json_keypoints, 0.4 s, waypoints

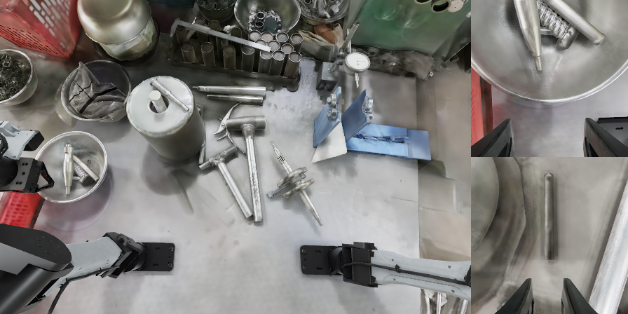R -105 -666 61, -47 -21 -86, -13 98 -17, 21. L 163 456 162, -1 -1 -100, -2 -100 1, 50. Camera 53 -2 730, 30 2 -95, 2 -100 -1
{"right": {"points": [-48.0, -640.8, 163.8, -102.1, -686.3, 64.6, -107.5, -646.0, 57.7]}, "left": {"points": [164.2, 456.5, 281.9, 161.7, 420.7, 162.1, 163.3, 490.8, 161.6]}}

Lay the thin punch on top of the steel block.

{"right": {"points": [-48.8, -636.0, 158.3, -103.3, -678.8, 58.1, -108.5, -638.1, 52.2]}, "left": {"points": [164.2, 456.5, 281.6, 161.7, 420.6, 161.9, 163.3, 490.9, 161.4]}}
